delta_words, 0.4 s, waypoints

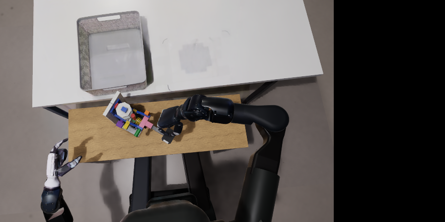R 2 933 115, -7 64 -77, -94 22 27, 0, tips -53 97 156, -57 123 167, -48 91 112, -66 101 104, -85 106 97. L -346 878 59, 83 -8 55, -54 -34 77, 69, tips -5 80 163, -6 167 169, 13 109 112, 26 107 111, 47 108 113. Camera 1061, -1 97 22, 100 1 0

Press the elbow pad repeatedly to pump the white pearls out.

R right 2 down 23 near 4 tipaway 0t500499500m500500500 L right 0 open 3t500501500i500499500m500500500
